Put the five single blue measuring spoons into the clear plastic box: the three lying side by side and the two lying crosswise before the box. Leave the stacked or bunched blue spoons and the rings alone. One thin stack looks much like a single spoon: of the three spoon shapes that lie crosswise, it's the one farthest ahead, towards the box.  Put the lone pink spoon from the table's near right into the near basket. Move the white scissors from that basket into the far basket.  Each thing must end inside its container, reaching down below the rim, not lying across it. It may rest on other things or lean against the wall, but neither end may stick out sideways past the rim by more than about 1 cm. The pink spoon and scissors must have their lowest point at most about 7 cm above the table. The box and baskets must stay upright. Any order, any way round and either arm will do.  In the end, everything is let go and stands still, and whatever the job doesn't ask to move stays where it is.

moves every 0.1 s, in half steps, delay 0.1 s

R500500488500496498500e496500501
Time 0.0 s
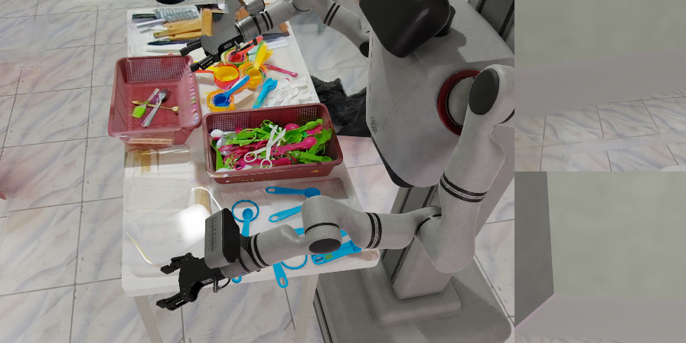C548 R458677499413526459457499590063e576669512 L457704359417556498498500600063e578668365

R500500456496488497500e489500506
R505498413493476493500e477500511
R515502369490466485500e466498515
R532504341491456481500e454496516
R554510326495448476500e442494518
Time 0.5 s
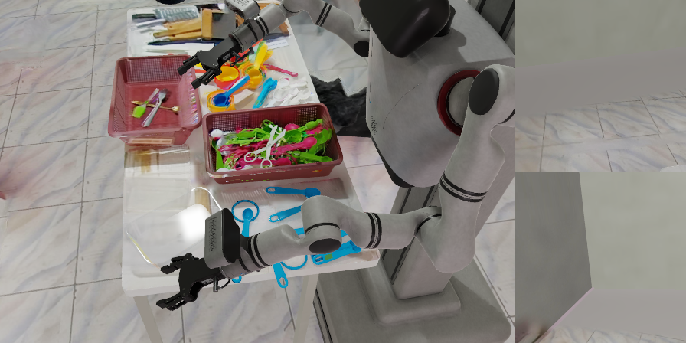C548 R461678473429531437437511577063e569669515 L457704359417556498498500600063e578668365

R578520326500444472500e432490519
R604532337510442466500e426484518
R623544363519444463500e417478515
R636556400532446464500e415472511
R636568444542452464500e412466507
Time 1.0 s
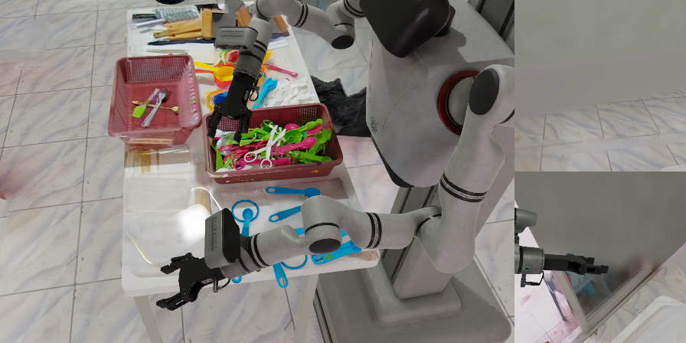C548 R494690432487559420414534539063e548663518 L457704359417556498498500600063e578668365

R625576488552458469500e411460501
R605578531561468474500e415454497
R579572566566476483500e420450492
R549562595567482491500e428446489
R520546610566490499500e434446488
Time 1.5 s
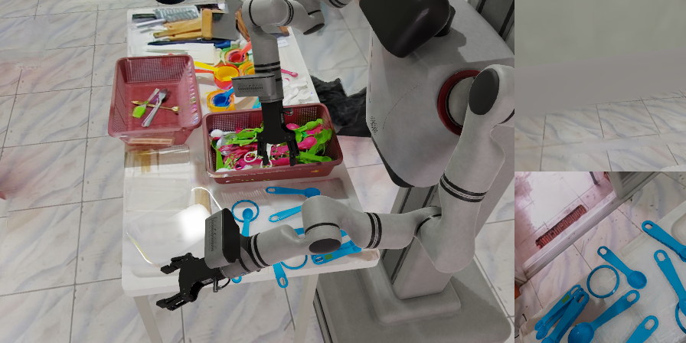C548 R517709445517592465413530539063e529652516 L457704359417556498498500600063e578668365

R495530616564498508500e442446485
R478512612556500513500e452450484
R468500599548502514500e460454485
R468492581540504515500e468460486
R471488558528504513500e478470489
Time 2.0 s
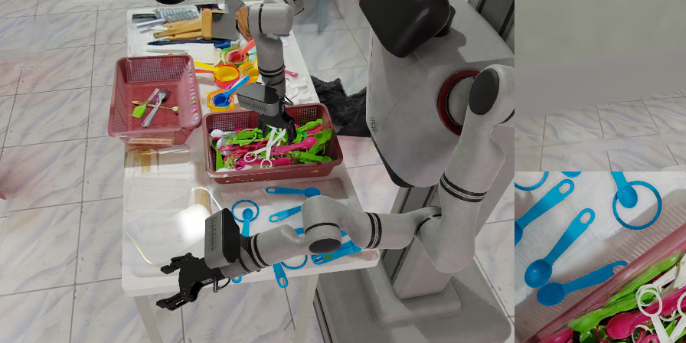C548 R513711469508599506413504549063e518642514 L457704359417556498498500600063e578668365

R480490535515500508500e489484495
R490496515506500503500e496494499
R497500504
hold
hold
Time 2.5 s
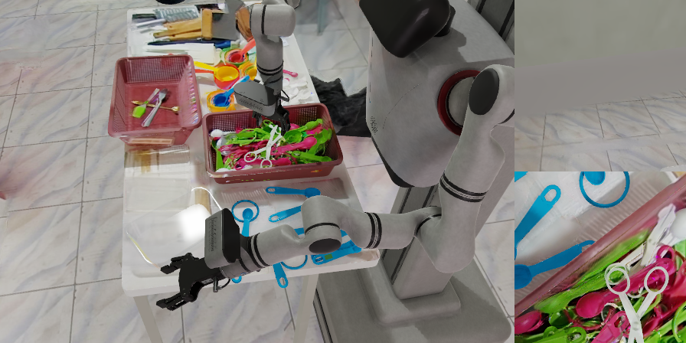C548 R511710473505599513413498549063e516639511 L457704359417556498498500600063e578668365

hold
R495528495506502499485
R491556491514506496485
R494562487512504496491
R496558488508502497500
R501546494
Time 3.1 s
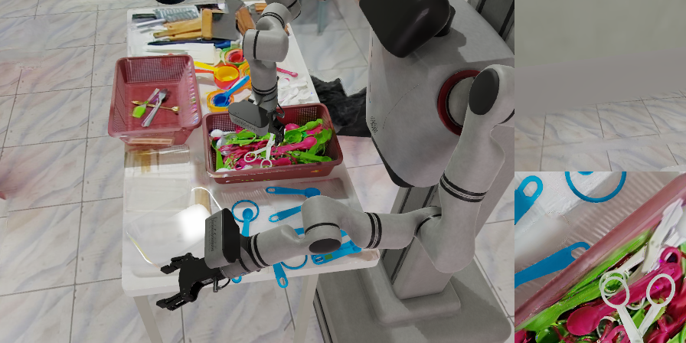C548 R509723473508597522415495552049e517642506 L457704359417556498498500600063e578668365

R504534498502502500500
R504524501
R504518499
R502510500500500500460
R502504500500500500460
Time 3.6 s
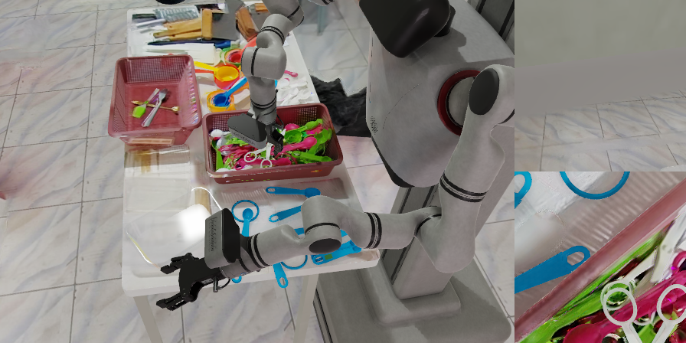C548 R509728473508597523415494553035e518644504 L457704359417556498498500600063e578668365

R502500498500500498465
R502500498498500498471
R502500498498500500471
R502500500500500500471
R502482500
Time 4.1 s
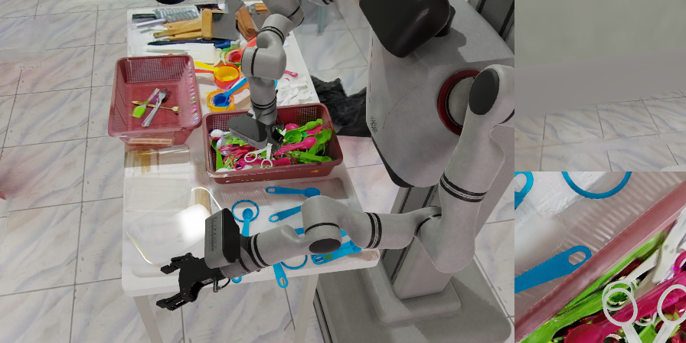C548 R509728473508597522415495552030e517644504 L457704359417556498498500600063e578668365

R502466500
R498442498
R498428500
R498454500e482468504
R498486502e491480505
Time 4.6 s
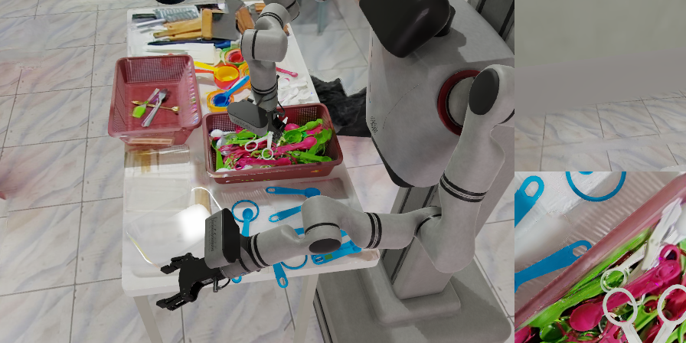C548 R509715473508597523415495553030e515640505 L457704359417556498498500600063e578668365

hold
hold
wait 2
R474494514499498506490
R447488527499494510490
R453488528501496510490
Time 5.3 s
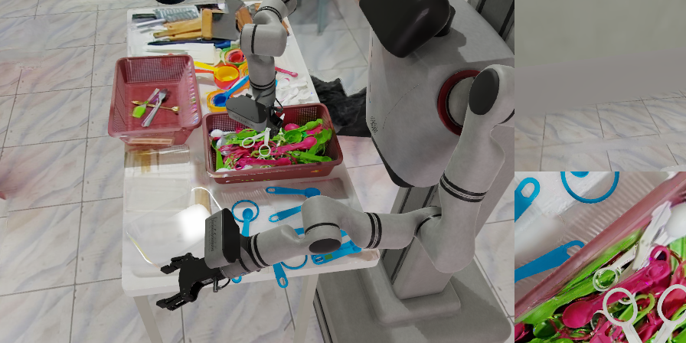C548 R503714476503597523414491550030e513636508 L457704359417556498498500600063e578668365

R453490526499498510490
R443490530499494510490
R436486537500496512490
R461490523499498508490
R459494525499498510490
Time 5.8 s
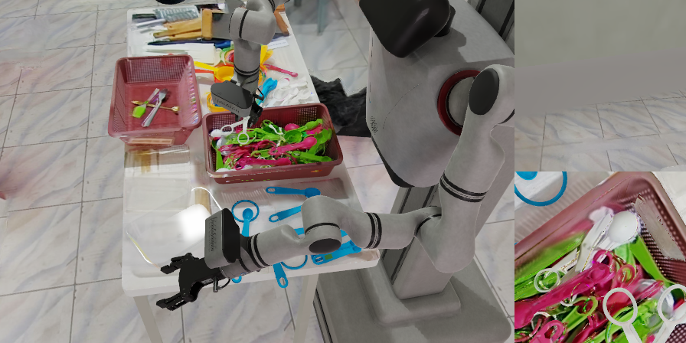C548 R492711483495597522413484546030e513632513 L457704359417556498498500600063e578668365

R445494529498494512490
R434492539500496512490
R461494523501498508490
R459496524499498508490
R445500529497494510490
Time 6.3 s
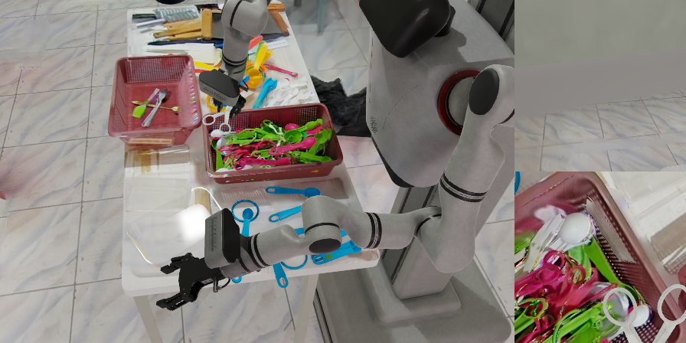C548 R480710488485597520411478541030e514629519 L457704359417556498498500600063e578668365

R435498543500496514490
R461498525499498508490
R461500525499496508490
R445500529497492510490
R435498541500496512490
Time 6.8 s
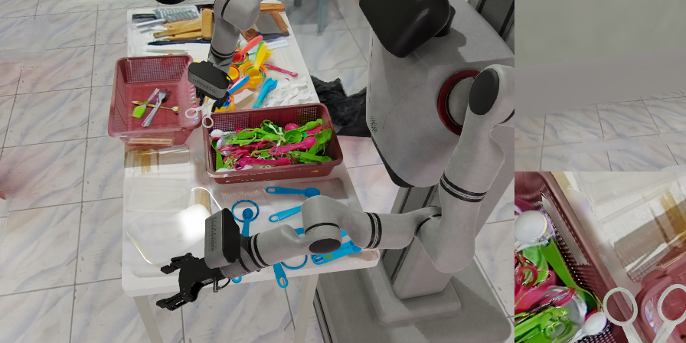C548 R464710497474595518412469535030e516628524 L457704359417556498498500600063e578668365

R459498525499498508490
R461500523499496508490
R448502531497494510490
R437500540498494512490
R461498525499496508490
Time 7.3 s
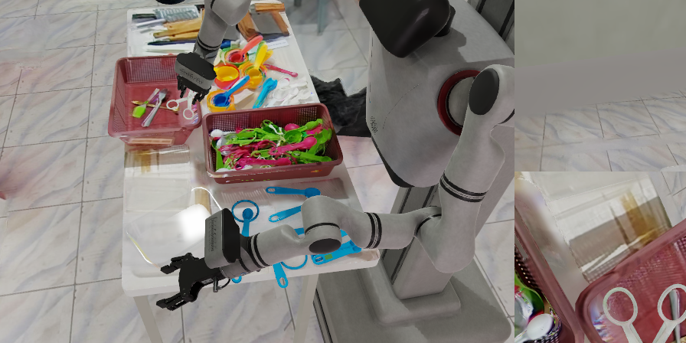C548 R452710504465592515413462531030e518627528 L457704359417556498498500600063e578668365

R461504523499498508490
R445510529497494510490
R438514538497494510490
R464508521497496506490
R474526514497498504490
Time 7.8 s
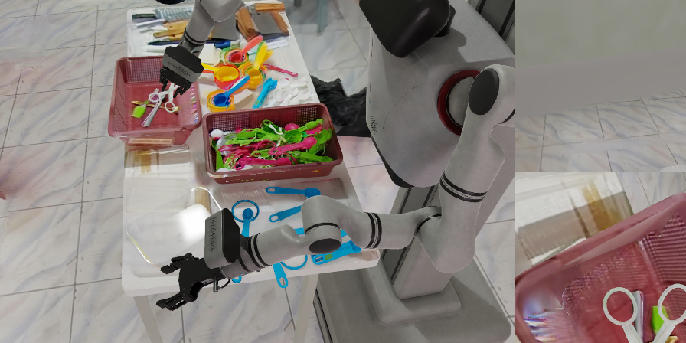C548 R439712511457589512415455527029e519629529 L457704359417556498498500600063e578668365

R464546517499496506490
R463558523499498506490
R481536509
R490542503
R486560504
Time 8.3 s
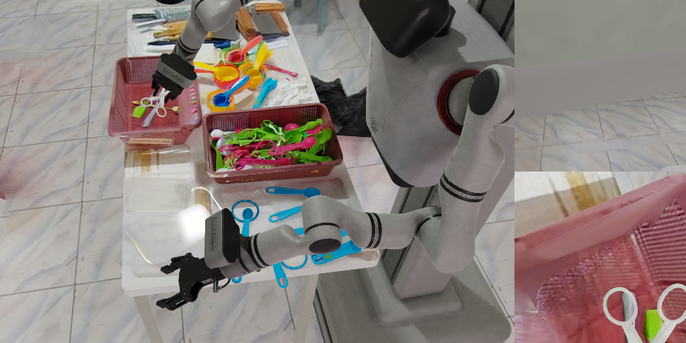C548 R432721515453588511416452525029e519633525 L457704359417556498498500600063e578668365

R492558501
R493546493
R493542495
R499526494498500500514
R501508490498500500513
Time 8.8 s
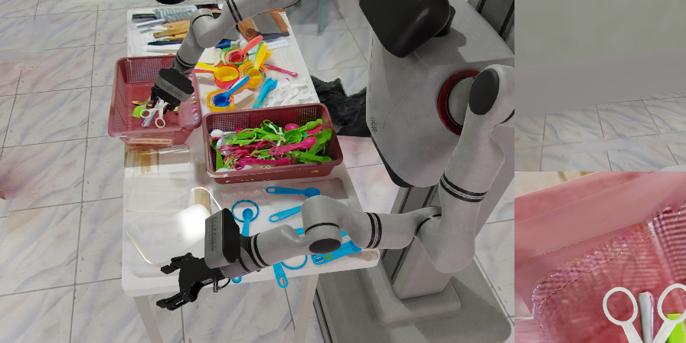C548 R431733516454588511416452525030e517638518 L457704359417556498498500600063e578668365

R499500496498500500511
R502500500
R504472503
R507446505
R519428522
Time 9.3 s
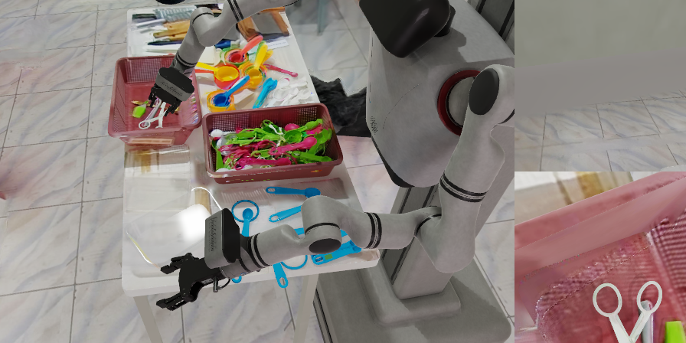C548 R431727514453588509416453526041e519635523 L457704359417556498498500600063e578668365

R534426530
R544428541
R550432540
R554436539502502498489
R556440541502502498489
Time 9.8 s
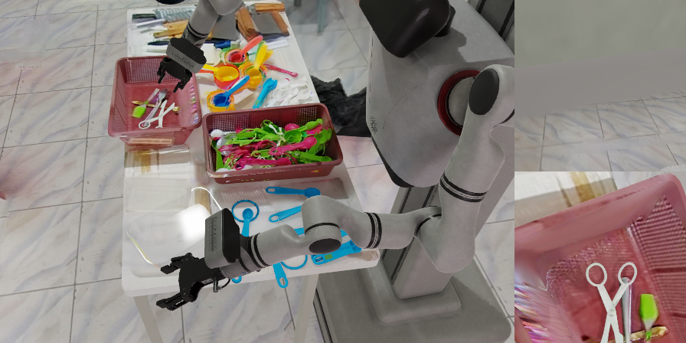C548 R442709520454588509415453525037e525627537 L457704359417556498498500600063e578668365

R532464528502502500493
R510492517
hold
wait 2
L499500506e498500500
L495498523506502499500e494498499
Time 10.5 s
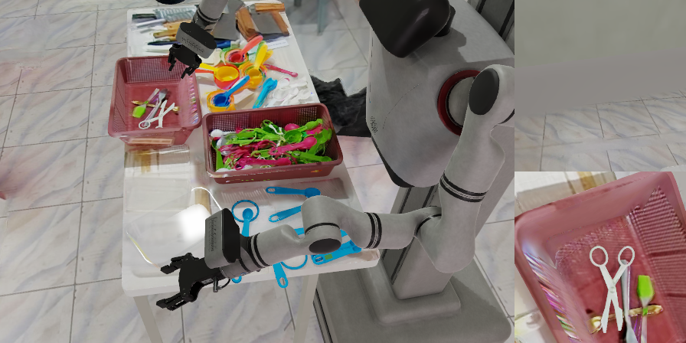C548 R446704523454588510416453526031e529622543 L457705359417556498497499600063e578668365

L492494547512506498500e488498500
L489494572518508496500e482496498
L490492594524508495500e477494497
L492490612525510493500e473492497
L500490625527514488500e467490498
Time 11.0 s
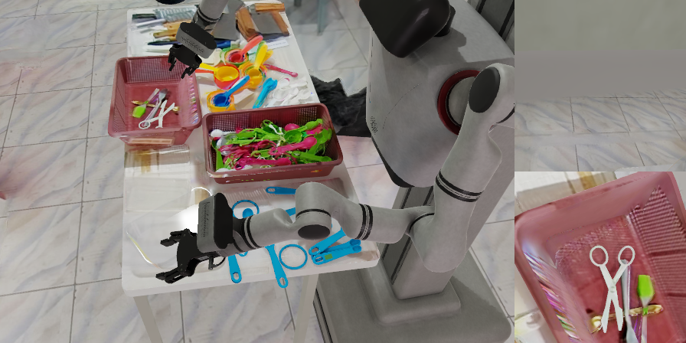C548 R446704523454588510416453526031e529622543 L455703379420558513502481598063e573667365

L510488638528516486500e464488499
L523490644530514480500e462486501
L536492651529516476500e458484501
L550494651525518475500e456482502
L567500643522516469500e456480504
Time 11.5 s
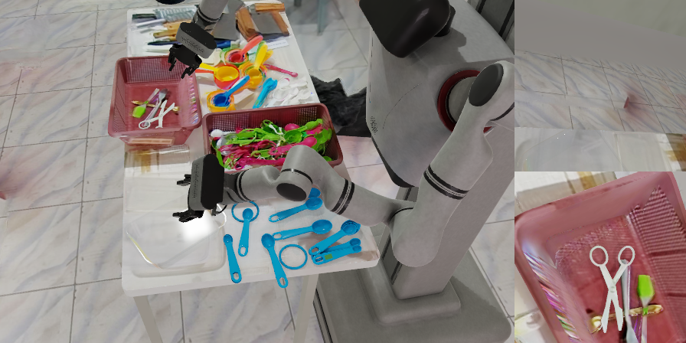C548 R446704523454588510416453526031e529622543 L465702420438566542507451587063e562663366

L580504633518514465500e455478508
L592508619511514462500e453474508
L604514603505512461500e453472510
L609520581499510462500e455472512
L613524560493508463500e457470514
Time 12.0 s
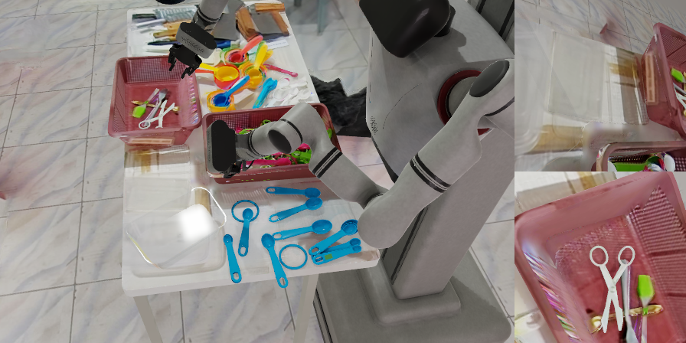C548 R446704523454588510416453526031e529622543 L488705446466578552495443582063e552657368

L612526540487506463500e458468516
L609526520481504464500e458466518
L603526499476500469500e462466519
L592528480472498473500e466468519
L583524469473496477500e470470518
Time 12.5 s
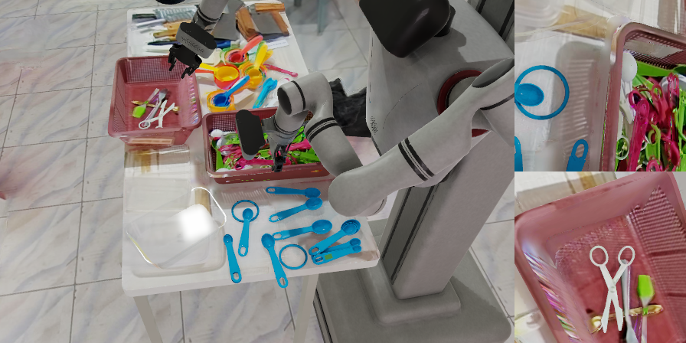C548 R446704523454588510416453526031e529622543 L518713449495594535477465591063e542648373

L571520458471494480500e474470517
L559516454470494486500e476470519
L546514452470494490500e478472517
L538510451475494491500e484476514
L526506454477494495500e487480510
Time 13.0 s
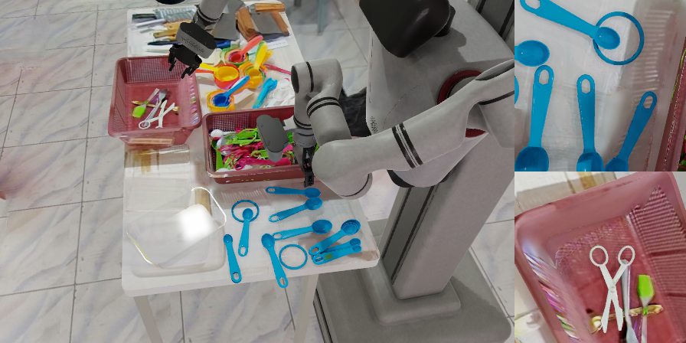C548 R446704523454588510416453526031e529622543 L531717439505599513468489594063e536642377

L519502461482494498500e489484509
L513500472488496498500e493488507
L508500483492500499500e497492504
L501502492e498496502
hold
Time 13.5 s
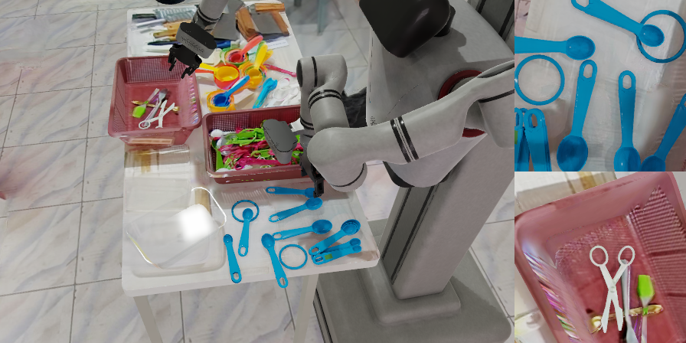C548 R446704523454588510416453526031e529622543 L534717432506600503465500594063e535640378

hold
hold
hold
L494528497497500506468
L485558494496500513468
L490550497497498510480
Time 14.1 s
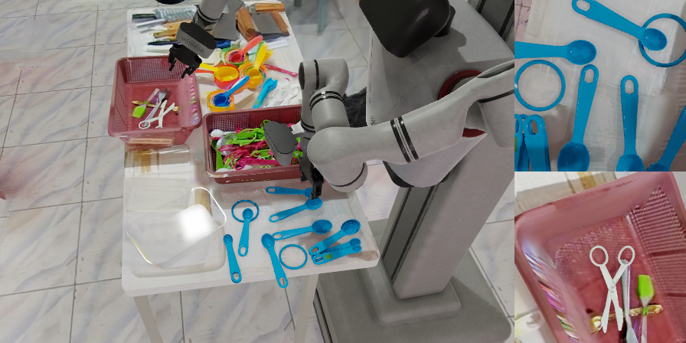C548 R446704523454588510416453526031e529622543 L532723432501600501465500594036e535641379

L492550497497498510500e503504506
L488562498495500511500e501504510
L488546498497502508500
L494532501
L496534499500498502500
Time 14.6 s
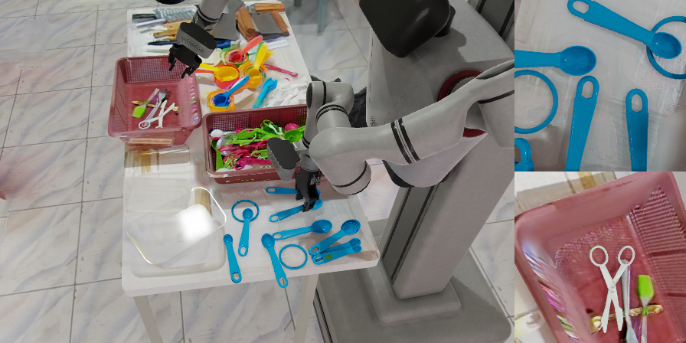C548 R446704523454588510416453526031e529622543 L530736431494600498465500594032e537643381

L498528500e497496508
L500520502e493490509
L496508501500502502469
L498502498498500500469
L498500500500500500482
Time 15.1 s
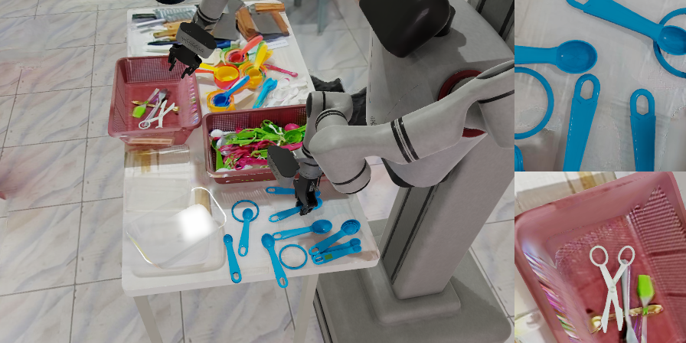C548 R446704523454588510416453526031e529622543 L529740431493600498465500594013e536643381

L500500502500500500488
L500500502500500500488
L500500500500500500488
L500482500
L500466500
L498444500
L498430498
